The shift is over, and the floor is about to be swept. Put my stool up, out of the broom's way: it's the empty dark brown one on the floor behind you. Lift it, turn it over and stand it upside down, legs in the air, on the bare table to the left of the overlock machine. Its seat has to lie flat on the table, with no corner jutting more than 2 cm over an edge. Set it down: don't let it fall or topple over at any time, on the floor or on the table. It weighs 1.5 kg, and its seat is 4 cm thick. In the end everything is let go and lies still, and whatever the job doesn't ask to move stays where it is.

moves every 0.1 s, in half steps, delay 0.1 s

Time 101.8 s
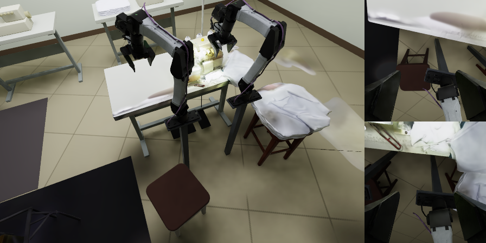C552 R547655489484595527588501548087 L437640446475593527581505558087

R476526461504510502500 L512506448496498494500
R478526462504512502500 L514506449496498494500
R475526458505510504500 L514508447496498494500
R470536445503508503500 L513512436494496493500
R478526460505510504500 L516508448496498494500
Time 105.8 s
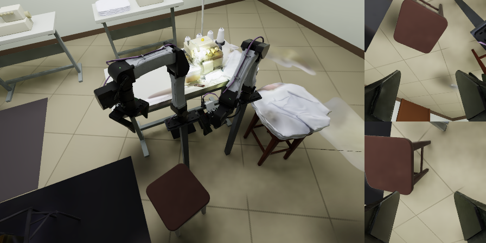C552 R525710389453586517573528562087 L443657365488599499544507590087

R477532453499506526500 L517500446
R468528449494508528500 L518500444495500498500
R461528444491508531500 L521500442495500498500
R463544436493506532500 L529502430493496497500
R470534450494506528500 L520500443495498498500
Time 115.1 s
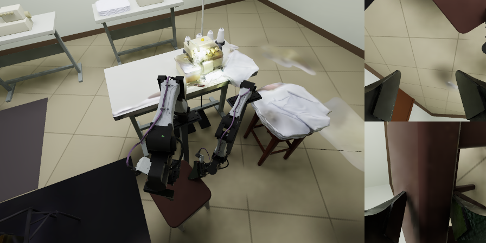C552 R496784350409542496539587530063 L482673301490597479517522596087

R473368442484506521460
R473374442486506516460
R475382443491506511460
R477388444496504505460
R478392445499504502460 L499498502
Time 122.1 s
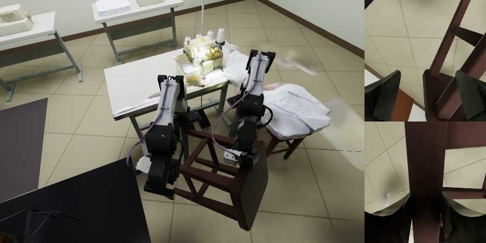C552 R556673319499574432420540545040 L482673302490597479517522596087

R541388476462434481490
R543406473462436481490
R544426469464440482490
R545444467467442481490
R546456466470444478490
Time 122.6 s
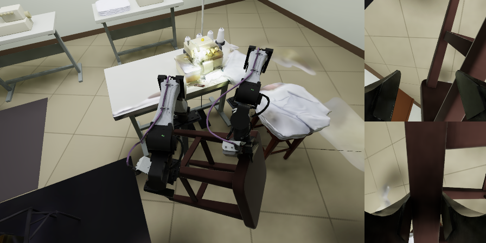C552 R553660322507571429415541533040 L482673302490597479517522596087

R546462466471446476490
R546462466471448476490
R546460466470448478490
R544454465468448477490
R547456462466452478490
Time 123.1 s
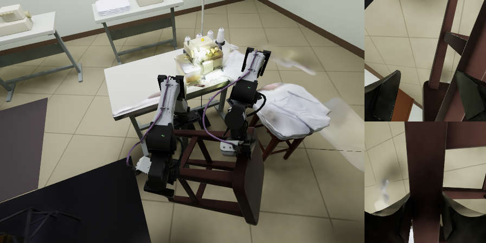C552 R551659323512572432414542529040 L482673302490597479517522596087

R550460461466454478490
R554464461467456477490
R554464461467456477490
R554464461467456475490
R554464461467456475490
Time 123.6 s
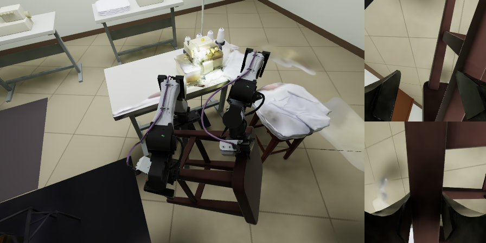C552 R550658323513572432413541527040 L482673302490597479517522596087

R556464461467458475490
R558462468469462476490
R557458475471466476490
R555456478474470475490
R553458484476472476490
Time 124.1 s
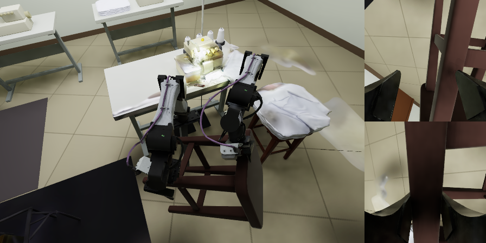C552 R551658320518569430412543519040 L482673302490597479517522596087

R549464489480474476490
R546470494485478478490
R543476497489480480490
R538478499490482483490
R533480499491484485490
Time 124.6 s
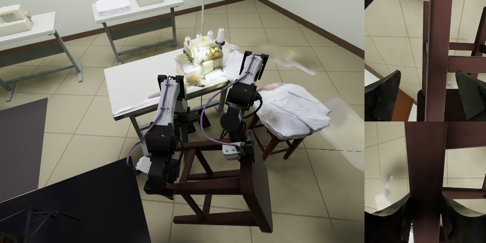C552 R553656318525564427413547511040 L482673302490597479517522596087

R529484499493486486490
R524486500494490489490
R518488499495492491490
R513490499496494494490
R509492500497496497490
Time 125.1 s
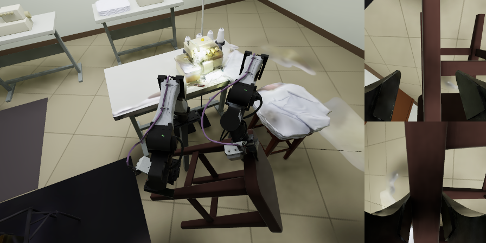C552 R556654318531560427415552506040 L482673302490597479517522596087

R505494498
R503496499
hold
hold
hold
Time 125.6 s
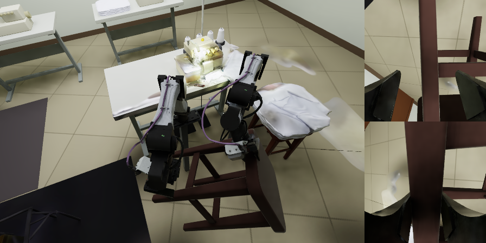C552 R557654318533559427415553505040 L482673302490597479517522596087

L498524495497504503500
L496550489493506501500
L494574480490508502500
L488578462486508502500
L488562453483508504500
L485552450483508504500
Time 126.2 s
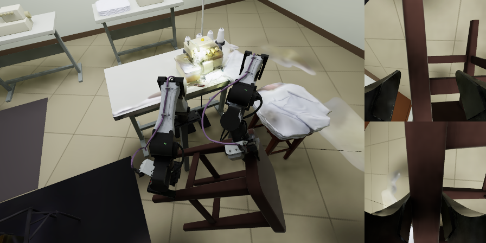C552 R557654318533559427415553505040 L482685304490598481517521596087

L485550454486508502500
L486554461490508502500
L487558470495508502500
L488556473499508502500
L488554477502508501500
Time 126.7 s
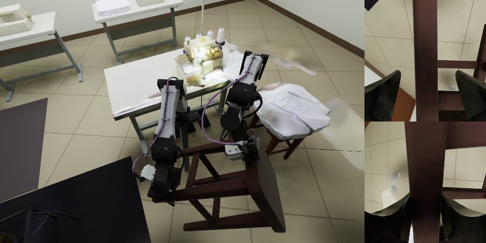C552 R557654318533559427415553505040 L481690299489596473517529594087

L487554481504508502500
L488552484504508502500
L487554485504508502500
L486558487504508502500
L485558489506508501500
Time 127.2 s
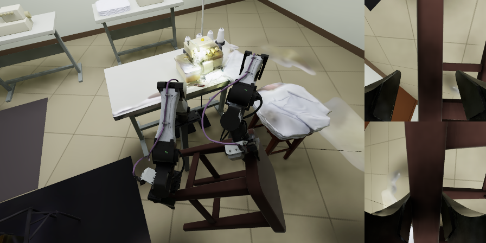C552 R557654318533559427415553505040 L481693297489595471517530594087

L487550490506508501500
L487544490504508502500
L486538492504508502500
L486536492504508502500
L488534493504508500500
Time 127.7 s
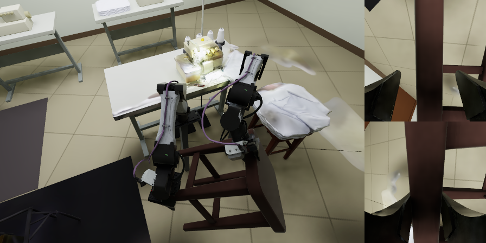C552 R557654318533559427415553505040 L481695297489595472517530594087

L487534494504508500500
L487530494504506502500
L491520496
L495508498
L496502498
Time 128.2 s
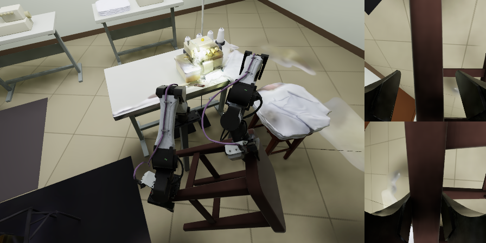C552 R557654318533559427415553504040 L480699296489596473520528594087

hold
hold
hold
hold
hold
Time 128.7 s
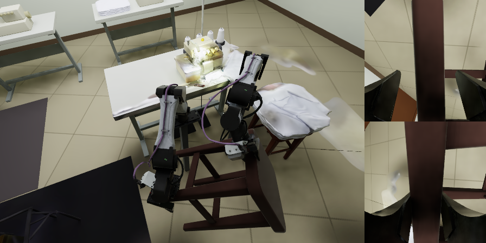C552 R557654318533559427415553504040 L479699296488596473520529594087

L501502503503500499460
L501500503503500499460
L502500501503500499460
L502498501500500500460
L500496500500500500460
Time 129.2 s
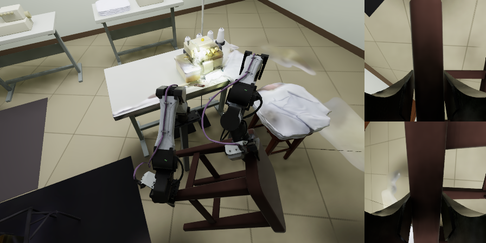C552 R557654318533559426415553504040 L479700296488596474520528594038

L501494498500500500466
L501494498500500500466
L501494498498500499466
R502510501499500502490 L497490492497500503490
R504518502498500505490 L494488489495498507490
R507544503495498517490 L484482482492498518490
R510564507492496527490 L479472473489496526490
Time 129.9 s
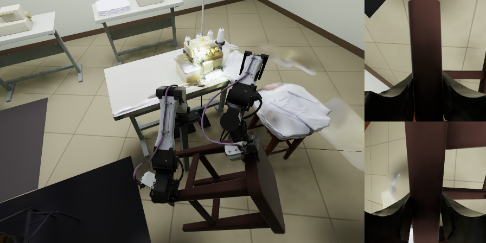C552 R556655318532559426415552504040 L478700296485595474520529594034

R514580513490494537490 L477460468486494533490
R517586512489492541490 L479452463482492536490
R516570509488492536490 L486450463483492530490
R508568506488494536490 L485444460480492531490
R503572503487494540490 L482438461479492532490
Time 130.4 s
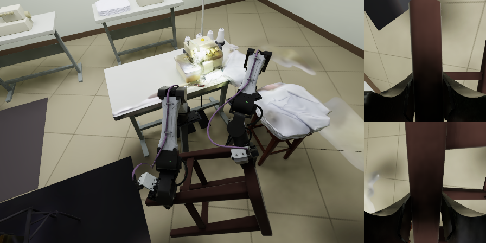C552 R557671319523560423406535499040 L473699292467589470510535593034

R500570504488492538490 L484436462479492532490
R495576502486492542490 L483432464478492534490
R488580501485492544490 L482428466478492536490
R488578501485494544490 L483428469478492536490
R482582501487494545490 L483426473478492536490
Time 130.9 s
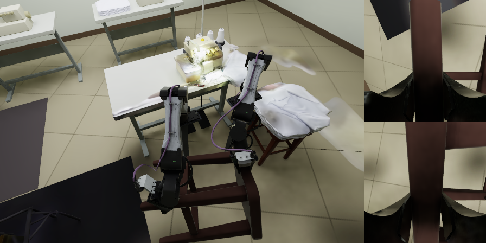C552 R556685319516557419402516492040 L470695287453580462497541591034

R473586497488496547490 L481422474476494540490
R466588492487496549490 L477414472473494541490
R454598484485496554490 L474404469468496543490
R443604480482496560490 L471394467466496546490
R441602481482494562490 L474388469466494548490
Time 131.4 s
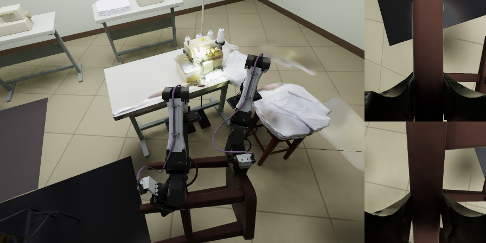C552 R554699320510555417401501488040 L468695285443570457485543589033

R436598483482494562490 L480382471467494549490
R430594485482494562490 L487380475467492549490
R430590485482494562490 L493380477467492549490
R427586487482494562490 L497380481470490548490
R422582490482496562490 L503382484472490549490
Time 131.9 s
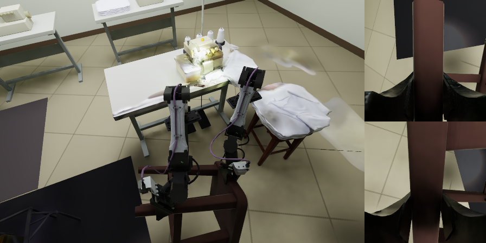C552 R545716317503549413403479484041 L463691281431551449472547584033

R428568490483496558490 L506386485474490543490
R425562487483498558490 L510386487474490543490
R419558480481498557490 L510384487473490543490
R428542479483500549490 L512388488472492538490
R427544481485498550490 L516392489474492539490
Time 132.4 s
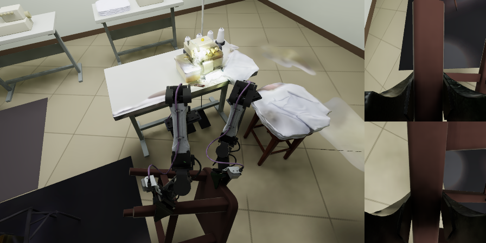C552 R534731316498543410411459483041 L461687279425533442459545579033

R424548484486500551490 L519400491476490540490
R436542487488500547490 L520410494478492534490
R430548491490502548490 L521422496482492536490
R429552497491504546490 L523434497485492535490
R435550498492504542490 L522442499486494533490
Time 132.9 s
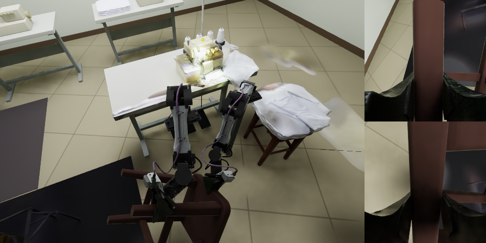C552 R524738312496534406419443483041 L461679277424515437448545573033

R438548501495506541490 L521448503486494531490
R444540504496506540490 L522448505487496529490
R445534502495508537490 L520446504488496527490
R449526502494508534490 L522444505487496525490
R455522502495508531490 L522446505488496523490
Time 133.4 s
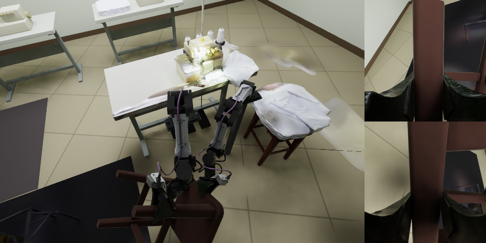C552 R515746310495530405427434483041 L461679276424504435442541570033

R463518505496508529490 L521446507489496519490
R466516507497508527490 L521450507490496518490
R468516508497510527490 L521452507490496518490
R467518505495510526490 L521454507490496518490
R466520507497510527490 L521456507490496518490
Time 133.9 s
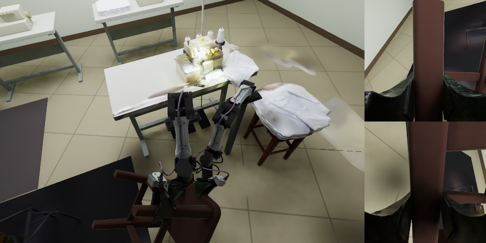C552 R512747309494528404431430484041 L461677276425499434439539569033

R466520507498510525490 L519460506491496516490
R470518509498510523490 L515464506492498514490
R474516510499512522490 L515466506493498512490
R477516512500512520490 L515468506493498510490
R480514511501512518490 L511470505494498508490
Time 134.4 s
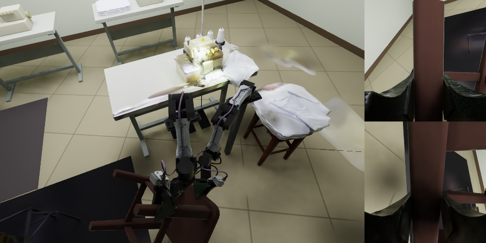C552 R510748309495525403434427485041 L463676277426494433437538567033

R480514511502514516490 L507474505495500507490
R480516511502514516490 L505476504496500505490
R480516511502514516490 L505478504496500505490
R480516511502514516490 L505478504496500505490
R480514511502514514490 L503478503
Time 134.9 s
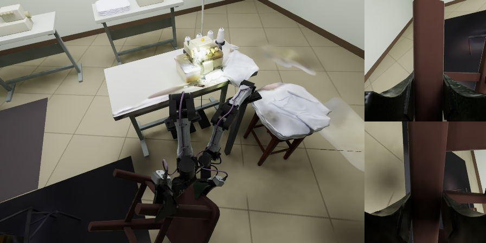C552 R510748309495525403435426485041 L464675277426493433436537567033

R482512512501514512490 L499480502
R483508510502512510490 L496480498
R486506507500510509490 L497480497
R491504505499508506490 L499478493493496501490
R494502504499506506490 L501478492492496499490
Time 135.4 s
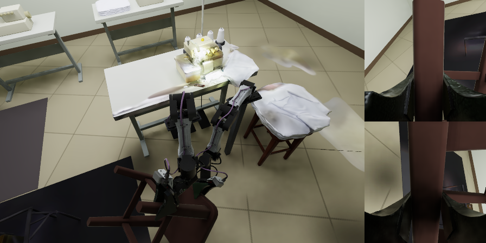C552 R508750309490525404437423486041 L464675278425493435436534569033

R497500503498504504490 L501478492492496499490
L501478492492496499490
L501478492490496498490
L501480492492496499490
L501480494492496499490
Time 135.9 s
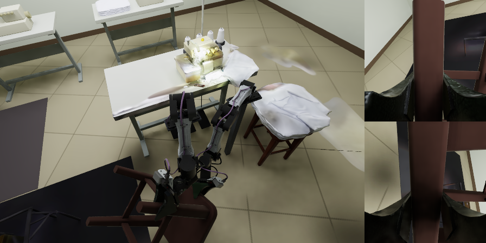C552 R507750310488526404439422487041 L464675278425493434436534569033

L501480494492496499490
L500480496492498499490
L502482496492498499490
L501482498492500499490
L501482498492500499490
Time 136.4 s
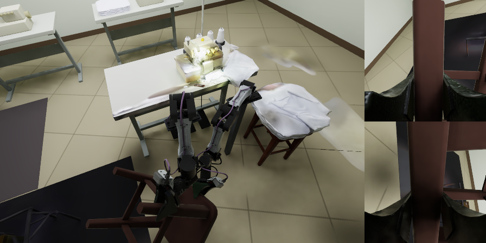C552 R507750310488525404439422487040 L464675277426492433435534568033

L498482499493500497490
R502498501498500499540 L498482499493500497490
R502498501498500499540 L501484498493500497490
R501500503499500497540 L498484499493500497490
R504534515511502490510 L497482501492502499490
R504540517514502489506 L497480501492502499490
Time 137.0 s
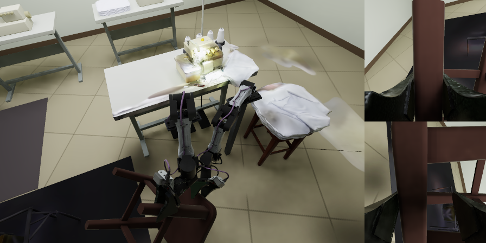C552 R507744307487517402444418493083 L465675277427493432434533567033

R504544517516502488500 L497480501490502498490
R504546517516502488500 L497480501490502498490
R504544517516502488500 L497480501490502498490
R504544517516502488500 L497480501490502498490
R516534533516502488500 L497478501490502498490
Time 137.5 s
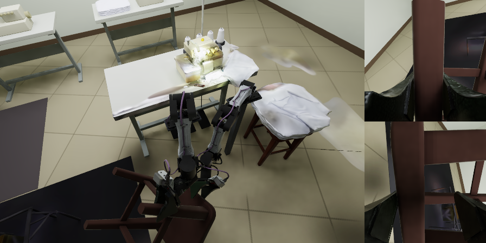C552 R507744307487517402444418493087 L465675277427493432434533567033

R527522547516500488500 L497474501492502499490
R538498563511500490500 L497470501492502499490
R535462559 L497466501492502499490
R527442547 L497462501492502499490
R518442530493500501500 L490454507492506499490
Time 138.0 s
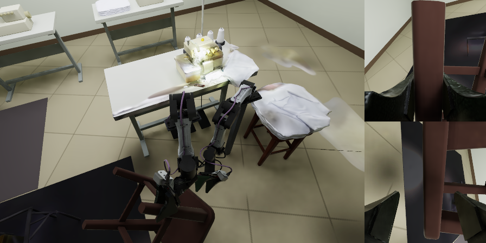C552 R514747319489527404439422485087 L465675277427493432434533567033

R513450521493500501500 L484448511492508499490
R525444527495498496500 L465428524490516498490
R540434537497496492500 L447414536489522500490
R560404527498492486500 L426394555491530500490
R571380507495488481500 L412384571491536500490
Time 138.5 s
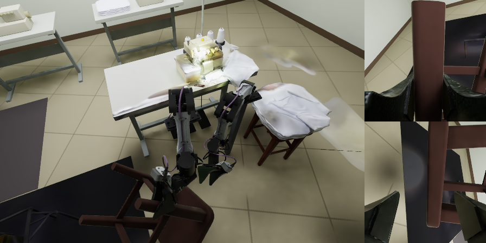C552 R520738326489526404438423486087 L462668279424492435437534570033

R583368486497482472500 L410384581495540502490
R596378475500478465500 L414394587499540502490
R604404478510476457500 L421412585504538502490
R608428484519476452500 L428424580506534501490
R611440492525476448500 L434428576508530501490
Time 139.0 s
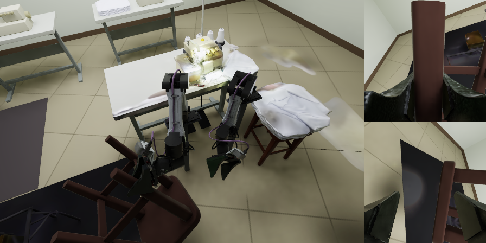C552 R533704321501517401432428487087 L445645294411487456455539580033

R613442497530476447500 L437426575506528501490
R612440503531476448500 L440416576504526502490
R610432507531478450500 L439406578501526503490
R604426511530478452500 L440394581498526504490
R602424516530480456500 L440386583498526504490
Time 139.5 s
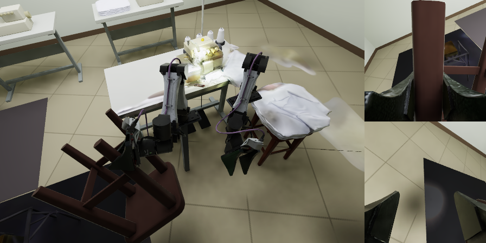C552 R552683318520520404420446472087 L431631312403488477474536590033

R594434524529482458500 L442382586500526504490
R587446530530484463500 L446380588500524504490
R570470529529486469500 L456396575502518505490
R554484526527488475500 L463414558507514505490
R542492523522492479500 L469430541509508504490
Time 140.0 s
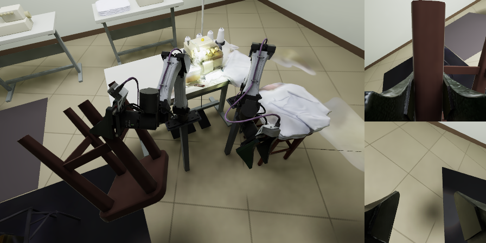C552 R567665320533522408416462461087 L420611334401487502496540591033

R535498520519494482500 L476450516512502503490
R530494516515494485500 L476448514511500505490
R527490514512494488500 L476442520509500504490
R526486511511494490500 L471432531507502505490
R524486510508494491500 L475434522506498507490
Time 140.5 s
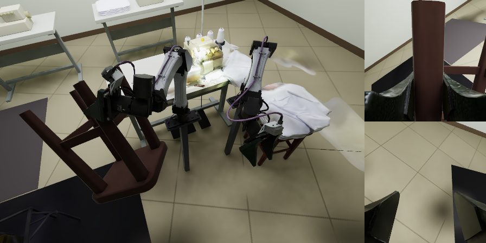C552 R570664323535526410414470458087 L415603347402489515510539592033

R523486508508494492500 L476434524508498508490
R518492508508494492500 L477438523510500507490
R518494508508494492500 L473438527511502505490
R516494507507494494500 L474448515513498506490
R515494506507496494500 L476446520515498506490
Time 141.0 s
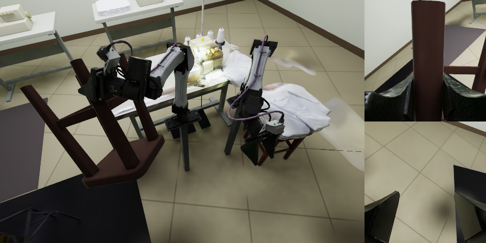C552 R572663323537526411414472457087 L412593360405489528521542588033

R515492506507496494500 L475444522515500505490
R515492506507496494500 L472440529515502505490
R513492506504496495500 L473446517515498506490
R509498504503498497500 L474446519515498506490
R505506502 L473448521515498505490
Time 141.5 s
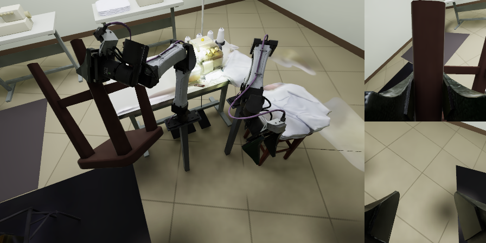C552 R573662324538527412415474455087 L411585374409489541533542584033

R502506501 L469446526517502505490
L470452513518496504490
L469454515520496504490
L468454519521498503490
L464454528521502503490
